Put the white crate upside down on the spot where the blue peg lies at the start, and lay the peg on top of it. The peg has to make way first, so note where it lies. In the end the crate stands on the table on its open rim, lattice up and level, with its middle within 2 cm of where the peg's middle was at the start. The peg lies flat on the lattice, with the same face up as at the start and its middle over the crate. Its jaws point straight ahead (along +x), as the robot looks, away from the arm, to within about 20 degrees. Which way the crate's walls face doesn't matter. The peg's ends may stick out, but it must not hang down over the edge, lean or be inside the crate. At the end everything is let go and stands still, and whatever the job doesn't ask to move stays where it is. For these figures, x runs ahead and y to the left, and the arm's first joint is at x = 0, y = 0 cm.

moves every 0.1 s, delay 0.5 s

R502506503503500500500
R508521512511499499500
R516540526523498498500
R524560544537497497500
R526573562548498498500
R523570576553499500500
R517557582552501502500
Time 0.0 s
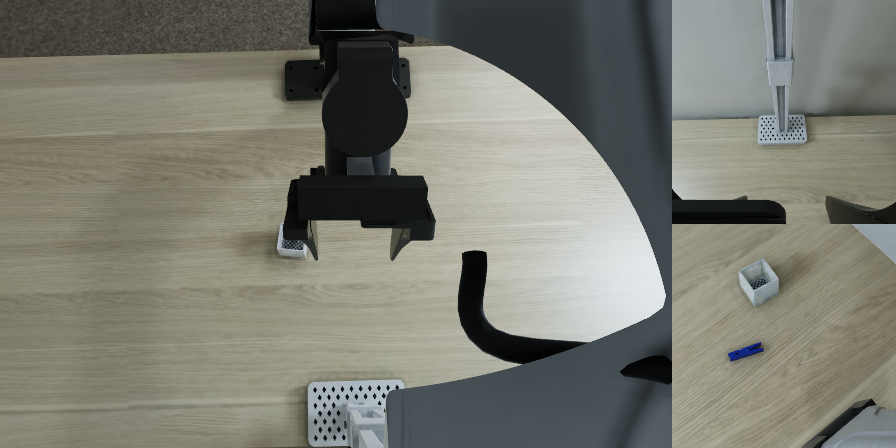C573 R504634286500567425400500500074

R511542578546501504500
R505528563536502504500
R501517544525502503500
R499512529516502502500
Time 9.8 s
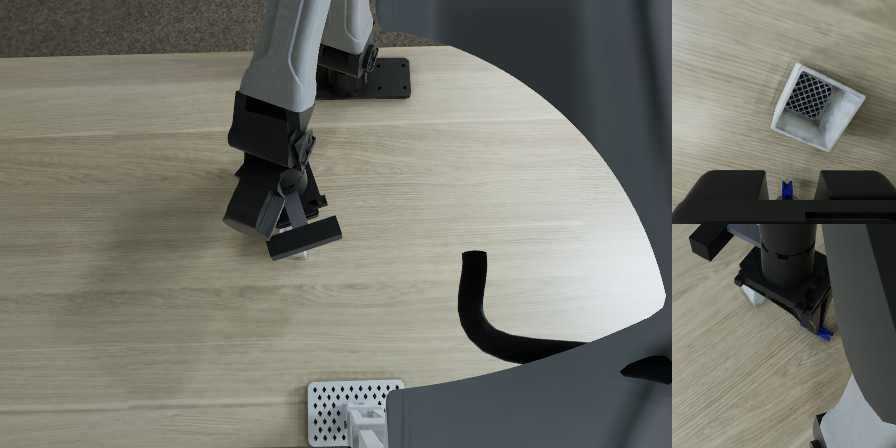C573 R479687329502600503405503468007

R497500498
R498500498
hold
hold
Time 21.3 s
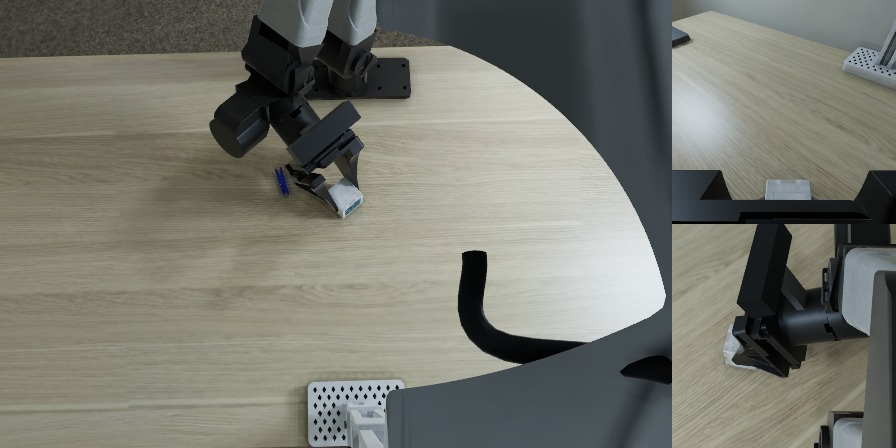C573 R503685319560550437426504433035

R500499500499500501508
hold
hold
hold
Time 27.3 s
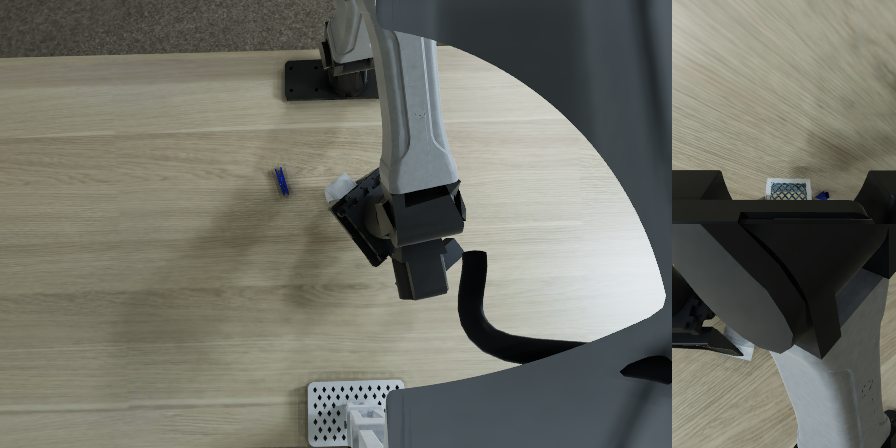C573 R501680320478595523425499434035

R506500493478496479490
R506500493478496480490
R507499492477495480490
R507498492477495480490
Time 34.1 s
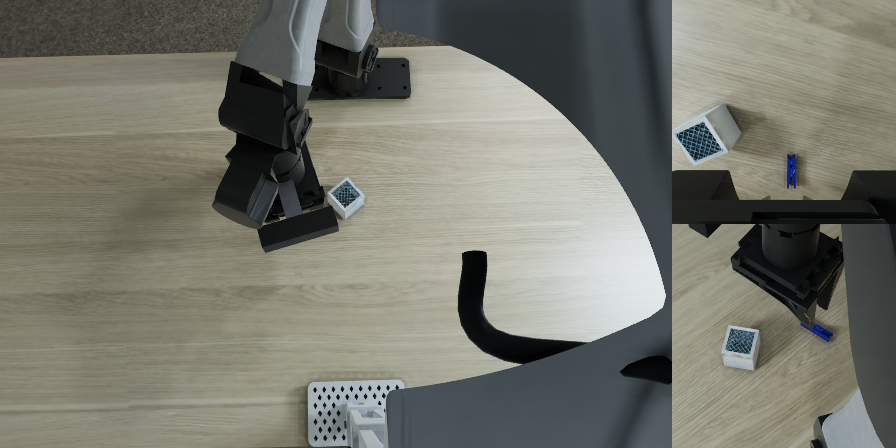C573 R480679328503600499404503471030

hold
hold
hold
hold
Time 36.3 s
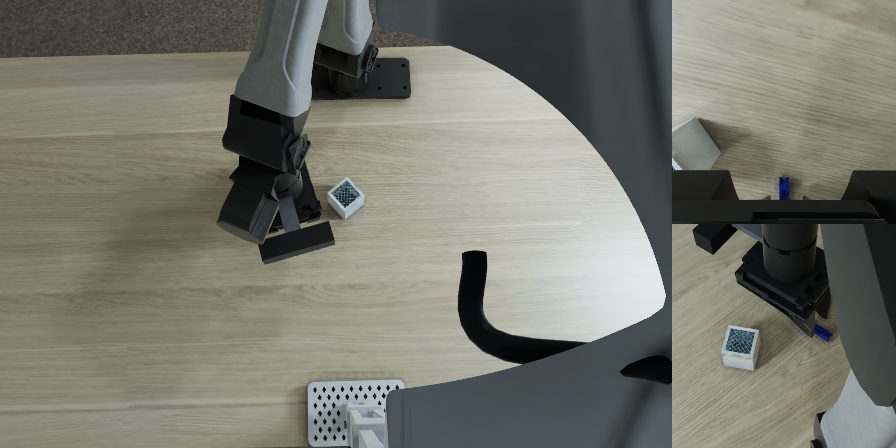C573 R478687327501600501404501472030

R501502501
hold
hold
R500500500500500500470
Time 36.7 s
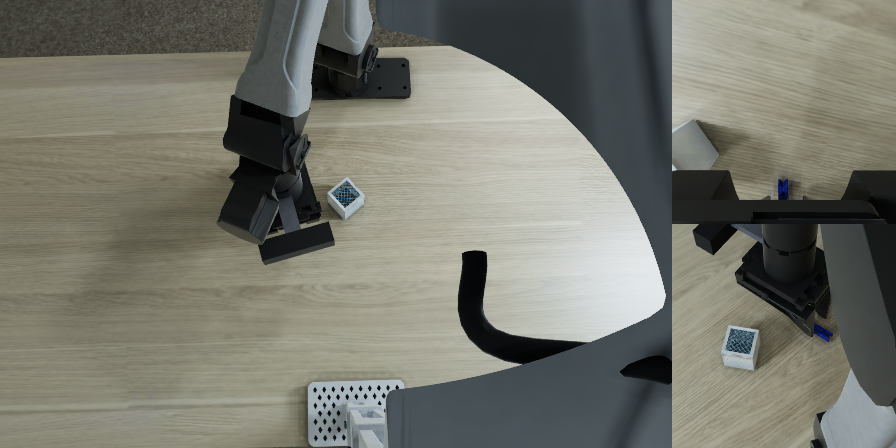C573 R478688327501600501404501471030

R500500501500500500470
R500500501500500500483
R501500501500500500493
R501500501500500500493
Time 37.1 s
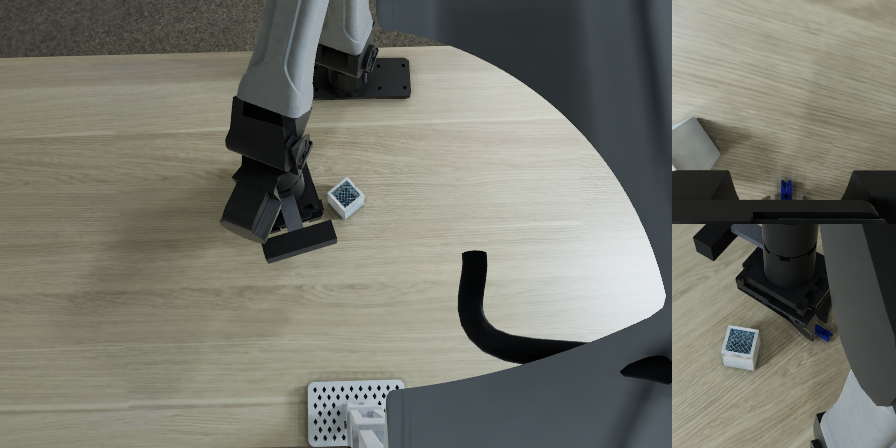C573 R478689328501600502405501470030

R500500501500500500493
R500485501
R501471501
R507454498500503499493
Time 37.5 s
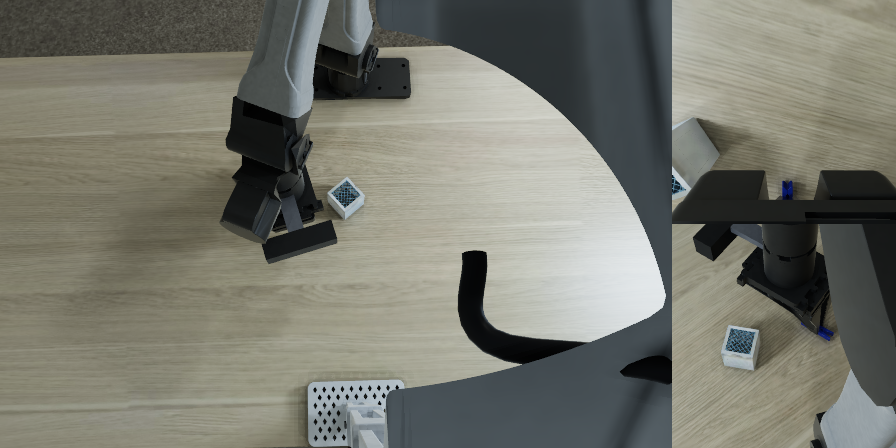C573 R478689328501600501405501470007

R512441492498505500493
R526454488498510500493
R538473492500514499493
R543489497503517498493
R540495496503519498493
R534497492501520499493
R529499489500518499493
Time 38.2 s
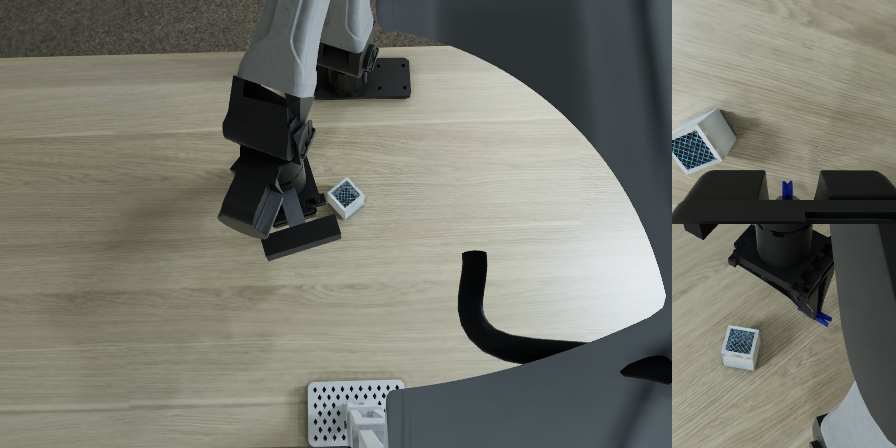C573 R480678325500600500405500470007

R524498488499516500493
R520498488498514500493
R513496488497511500493
R508499489497509500493
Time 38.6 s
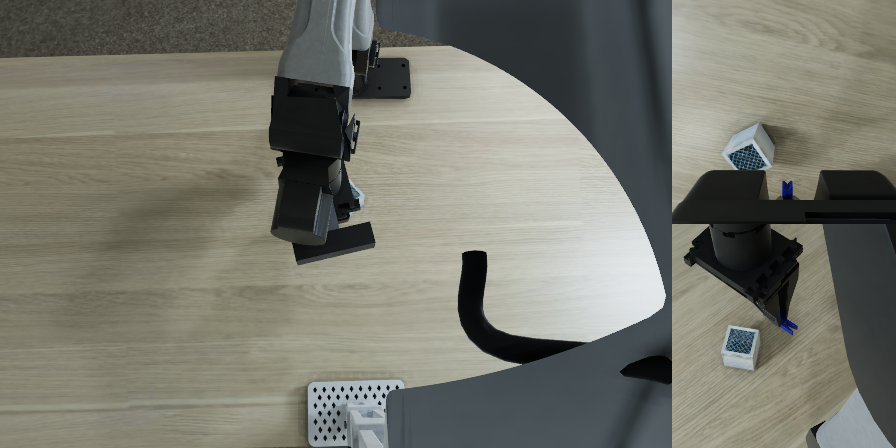C573 R492674324500600502402501478007

R504502489497507500493
R504505489497505500493
R504507491498504500493
R504508493499504500493
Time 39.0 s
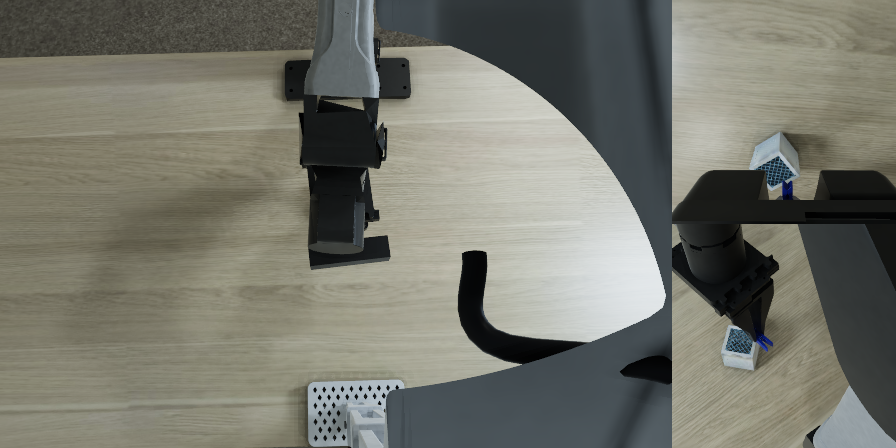C573 R499675323500600504401501489007

R504509496500504499493
R503507497500503499493
R502504497499503500493
R502502497
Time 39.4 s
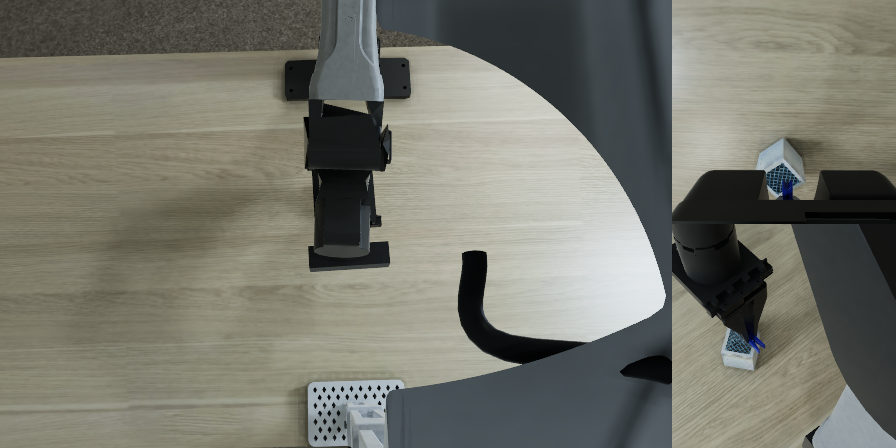C573 R501676322500600503400500493007

R502501497
R502500498
R502500498
R501500498
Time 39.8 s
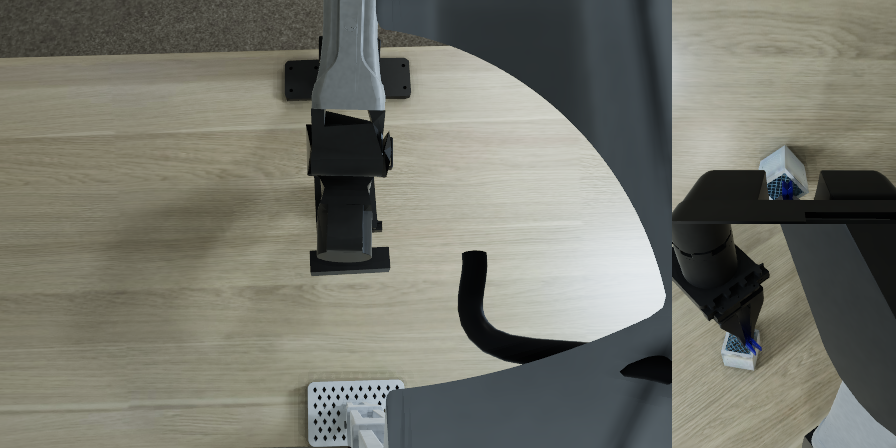C573 R501678321500600503400500494007

hold
hold
hold
R500500499500500499517
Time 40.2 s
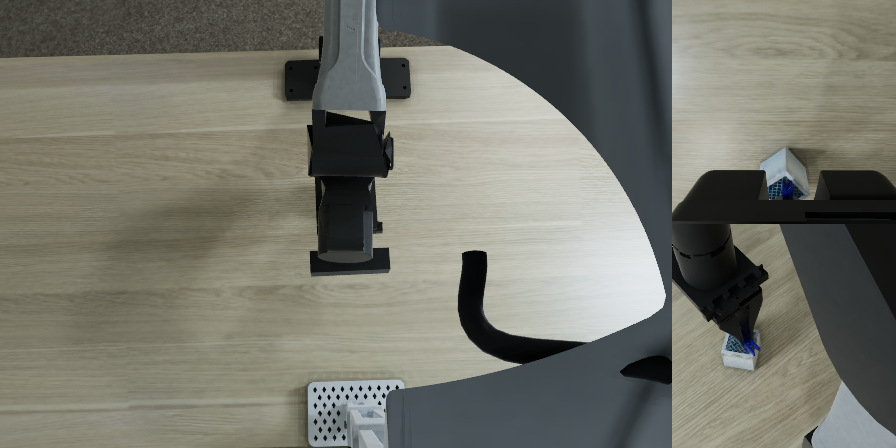C573 R502679321500600502400500495007

R500499499500500499517
R500499499500500500516
hold
hold
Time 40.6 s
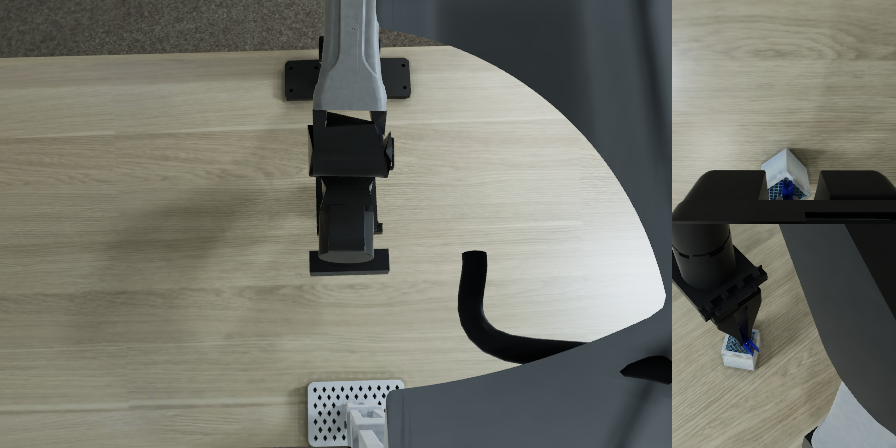C573 R502679321500600502400500497007

hold
hold
R500487499
R500474499
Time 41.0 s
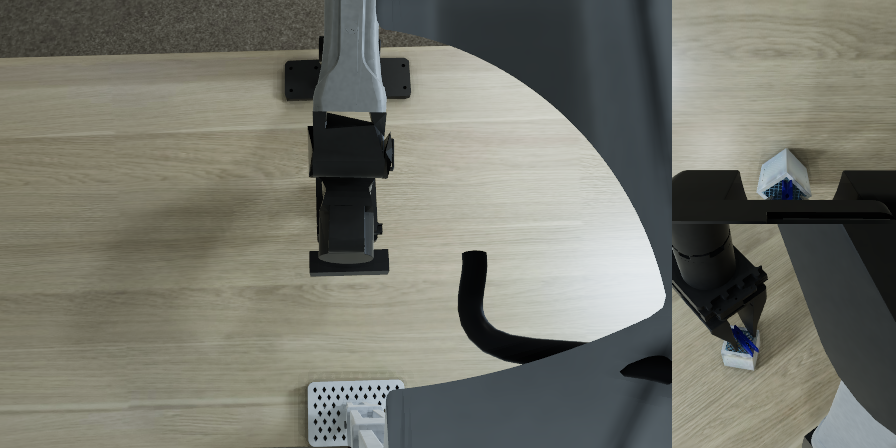C573 R502679321500600502400500497024

R500459499
R500449503
R500461508
R500476512
R500491515504500499500
R500496513503500499500
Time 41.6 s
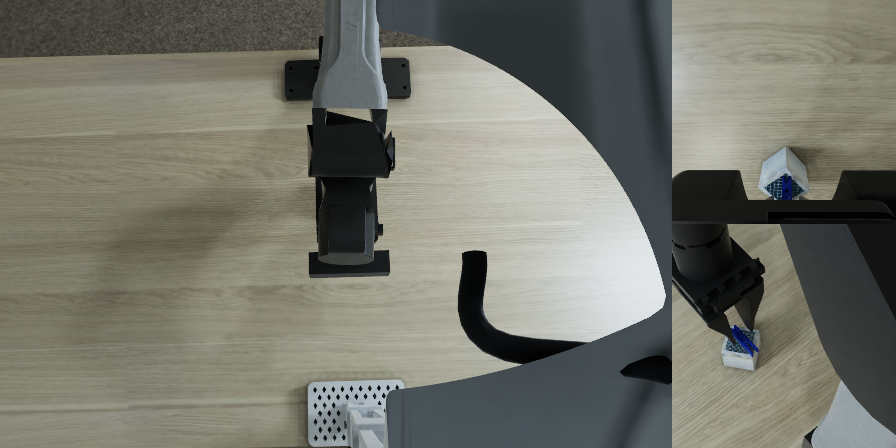C573 R502677320500600502400500497024

R500496508
R500497506
R500497505
R500498503
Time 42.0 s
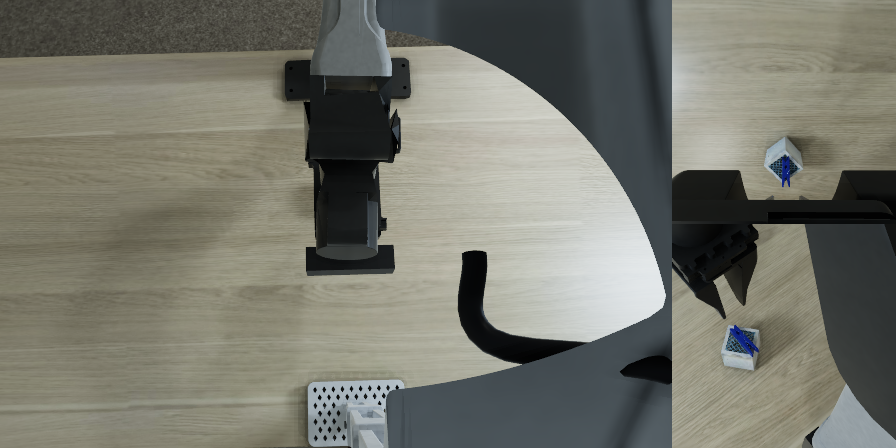C573 R502665317500600499400500497024

R500500503
R500501502
R500502501
hold
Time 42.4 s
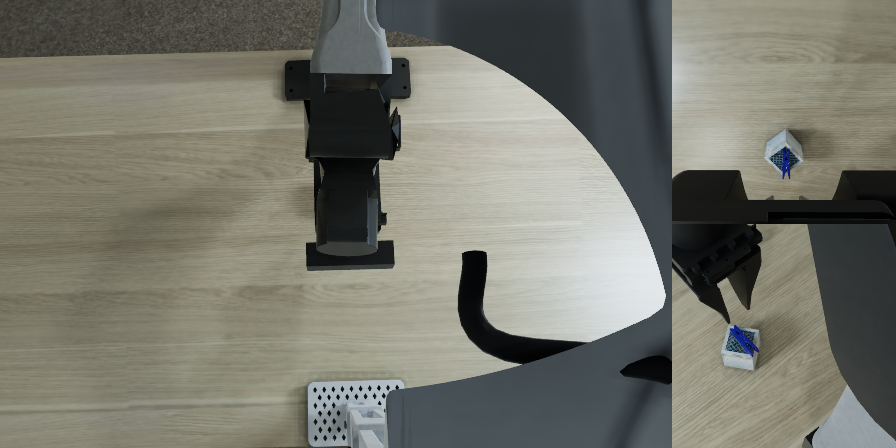C573 R502664319500600502400500497024

hold
hold
hold
hold
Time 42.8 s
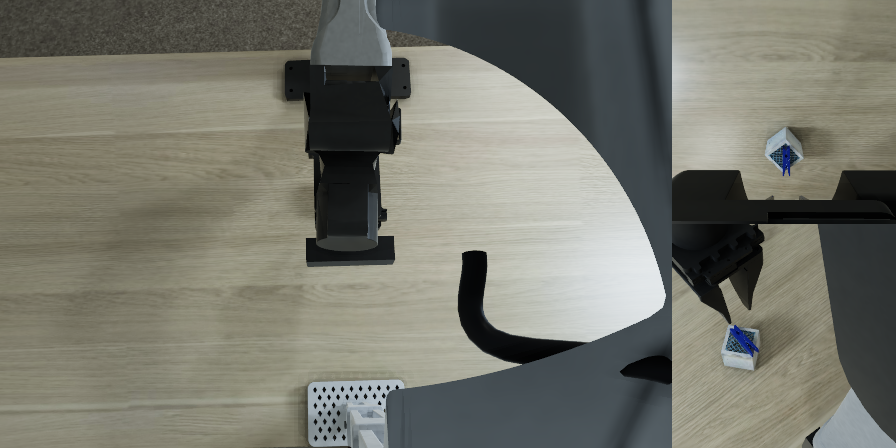C573 R502664320500600501400500497024

hold
hold
hold
hold
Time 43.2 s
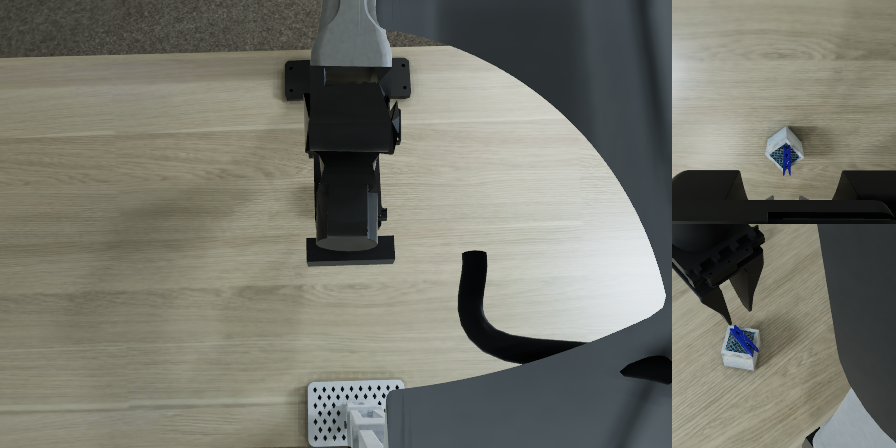C573 R502664320501600502400501497024

hold
hold
hold
hold
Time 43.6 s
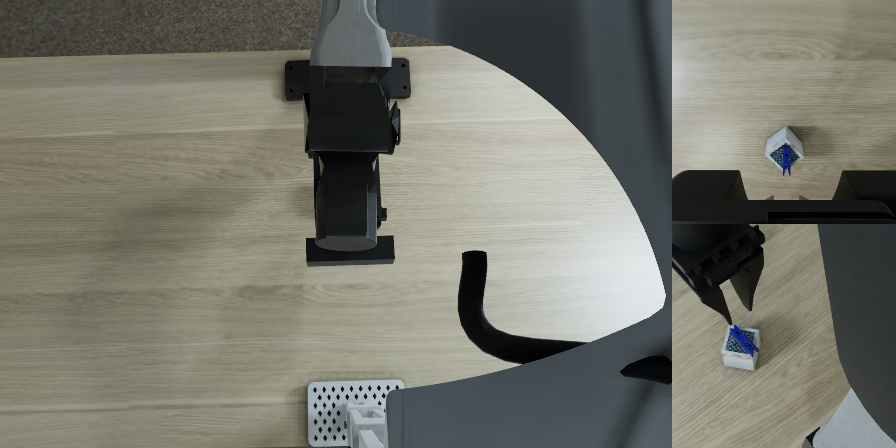C573 R502664320501600502400501496024

hold
hold
hold
hold
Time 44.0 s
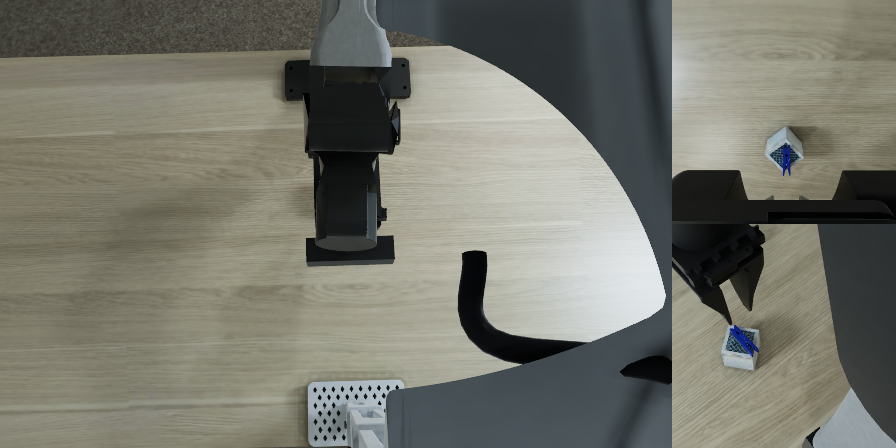C573 R502664320501600502400501496024

done
